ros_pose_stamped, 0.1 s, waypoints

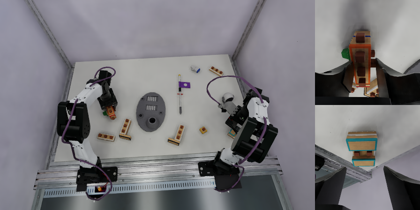R 175 -450 78, 0 0 -100, 72 -70 0, 84. L 362 256 50, 24 9 -97, 35 -94 0, 42. Camera -179 4 974, 50 -2 -86, -6 -100 -1
right_pose: {position: {x: 0.1749, y: -0.4497, z: 0.0776}, orientation: {x: 0.921, y: 0.389, z: 0.000, w: 0.002}}
right_gripper: {position: 0.0838}
left_pose: {position: {x: 0.3624, y: 0.2555, z: 0.0503}, orientation: {x: -0.976, y: -0.175, z: -0.129, w: 0.022}}
left_gripper: {position: 0.0423}

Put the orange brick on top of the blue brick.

right_pose: {position: {x: 0.1748, y: -0.4497, z: 0.0769}, orientation: {x: 0.921, y: 0.390, z: -0.004, w: 0.001}}
right_gripper: {position: 0.0914}
left_pose: {position: {x: 0.3511, y: 0.2542, z: 0.0695}, orientation: {x: -0.977, y: -0.176, z: -0.117, w: 0.025}}
left_gripper: {position: 0.0628}
